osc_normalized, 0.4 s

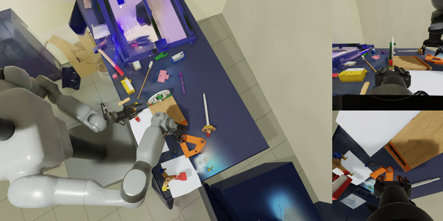R 634 -186 52, 39 -27 -88, 55 83 -2, 59. L 461 76 45, 95 11 -29, 12 -99 0, 27. Camera 461 -308 1344, 9 23 -97, 93 -36 0

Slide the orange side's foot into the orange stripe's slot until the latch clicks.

[0.016, -0.016, -0.042, -0.002, -0.002, -0.001, -0.33, 0.000, 0.000, 0.000, 0.000, 0.000, 0.000, 0.42]
